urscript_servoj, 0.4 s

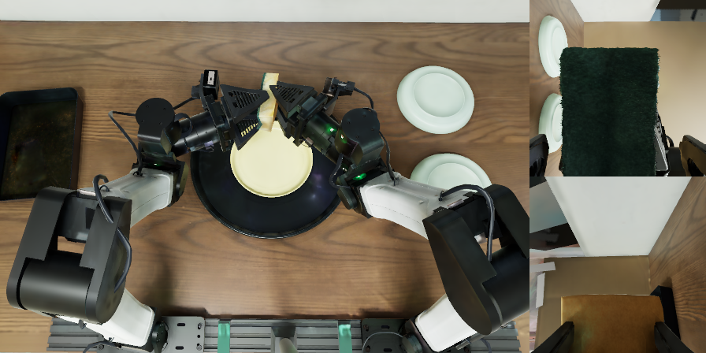R joints 25 105 46 59 -21 90, 423 20 205, 68 73 -3, -3 -1 -100, 44. L joints -9 103 43 60 58 -90, 390 44 209, 39 -92 -1, 2 0 100, 79. Camera 63 35 788, 32 0 -95, 1 -100 0
servoj([0.4413, 1.8365, 0.7949, 1.0231, -0.3722, 1.5765]) # right
rq_move(133) # right
servoj([-0.1594, 1.8004, 0.7421, 1.0519, 1.0154, -1.5770]) # left
rq_move(34) # left

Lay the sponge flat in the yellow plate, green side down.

servoj([0.4368, 1.8189, 0.7660, 1.0402, -0.3782, 1.5808]) # right
rq_move(255) # right
servoj([0.0029, 1.7149, 0.6348, 1.0823, 1.1816, -1.5817]) # left
rq_move(33) # left
